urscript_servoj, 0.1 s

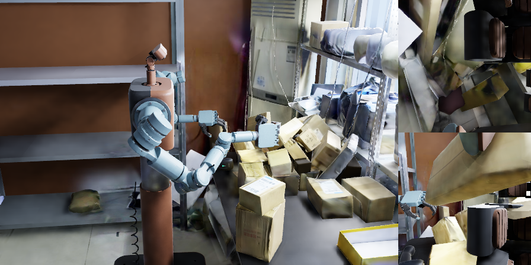R joints 137 -103 31 68 -37 -46 -33, 530 10 338, -24 97 -4, -86 -19 48, 22, tips -69 -79 101, -75 -114 112, -51 -120 108, -14 -82 62, 5 -91 51. L joints -135 -20 30 102 81 -79 55, 363 567 94, 16 34 -93, 95 20 24, 74, tips -75 68 112, -88 152 115, -65 166 113, -12 82 61, 8 91 51. Torso joints 186. Base. Head 0 50. Camera 67 -1801 966, 8 94 -34, 100 -8 0
servoj([2.3834, -1.8018, 0.5451, 1.1848, -0.6398, -0.8082, -0.5822]) # right
rq_move(217) # right
set_thumb([-0.069, -0.079, 0.101]) # right
set_index([-0.075, -0.114, 0.112]) # right
set_middle([-0.051, -0.120, 0.108]) # right
set_ring([-0.014, -0.082, 0.062]) # right
set_little([0.005, -0.091, 0.051]) # right
servoj([-2.3639, -0.3423, 0.5260, 1.7757, 1.4137, -1.3855, 0.9626]) # left
rq_move(127) # left
set_thumb([-0.075, 0.068, 0.112]) # left
set_index([-0.088, 0.152, 0.115]) # left
set_middle([-0.065, 0.166, 0.113]) # left
set_ring([-0.012, 0.082, 0.061]) # left
set_little([0.008, 0.091, 0.051]) # left
set_torso([0.186])
set_base([0.000, 0.000, 0.0000])
set_head([-0.0006, 0.8733])

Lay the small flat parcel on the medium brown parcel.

servoj([2.2725, -1.7344, 0.6570, 1.2692, -0.6753, -0.6418, -0.3973]) # right
rq_move(255) # right
set_index([-0.076, -0.114, 0.113]) # right
set_ring([-0.014, -0.082, 0.063]) # right
rq_move(124) # left
set_thumb([-0.075, 0.069, 0.112]) # left
set_index([-0.088, 0.151, 0.116]) # left
set_middle([-0.065, 0.165, 0.113]) # left
set_base([0.000, 0.000, -0.0004])
